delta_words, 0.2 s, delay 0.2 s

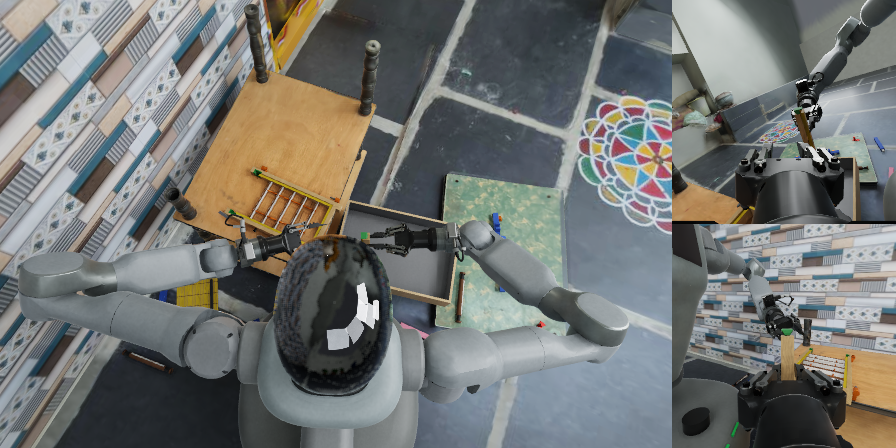R 104 1059 360, -99 11 0, -1 -7 100, 20. L -6 1030 376, 94 13 30, 24 34 -91, 39. Camera 1533, 2 93 36, 100 -2 0

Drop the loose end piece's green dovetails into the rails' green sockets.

R left 29 up 29 away 9 tipaway 8 ccw 7 tipleft 1 close 20 L tipaway 0 open 1
